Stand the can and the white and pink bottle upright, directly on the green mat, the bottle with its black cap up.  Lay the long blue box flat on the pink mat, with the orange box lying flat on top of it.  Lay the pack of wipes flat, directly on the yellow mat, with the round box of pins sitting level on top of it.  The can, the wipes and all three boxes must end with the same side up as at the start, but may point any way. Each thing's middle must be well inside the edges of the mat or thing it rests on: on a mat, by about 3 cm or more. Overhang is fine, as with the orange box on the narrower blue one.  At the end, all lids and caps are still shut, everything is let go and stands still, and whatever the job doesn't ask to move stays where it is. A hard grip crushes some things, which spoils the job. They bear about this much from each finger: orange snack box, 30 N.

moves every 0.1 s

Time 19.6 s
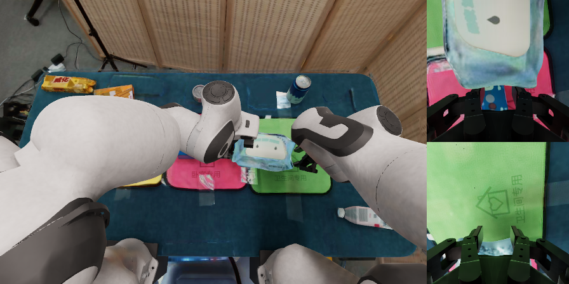C571 R565697306475597505482501402040e552554226 L511699315515599497483499401040e448560251

R441501527 L464496522
R441501527499498501500 L464496522500499498500
R441501526499498501500 L464496521500498498500
R440501524499497501500 L464497519
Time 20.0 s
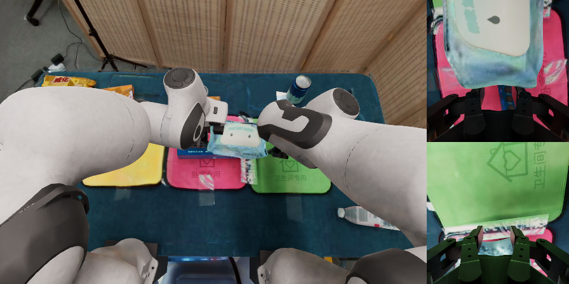C571 R545697317475597505485501401040e552555232 L491699324516599497485499401040e443559250

R439500522499497501500 L462497517501499498500
R437500518 L461497514
R437500516499498501500 L460497513500499498500
R436501513 L460497509500498499500
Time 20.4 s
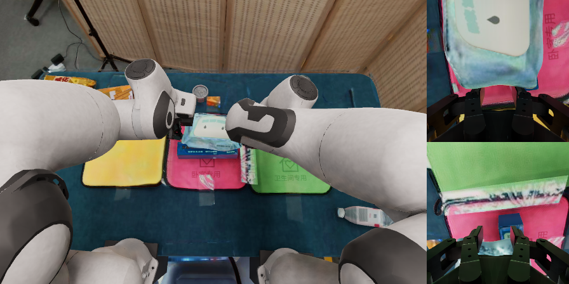C571 R524697324475597503487500401040e552557239 L469699330516599498488500401040e438558249

R436501511499498501500 L459497508
R435500507500498501500 L458497504501499499500
R434499504500497501500 L458497501
R434499501 L458498497500499498500
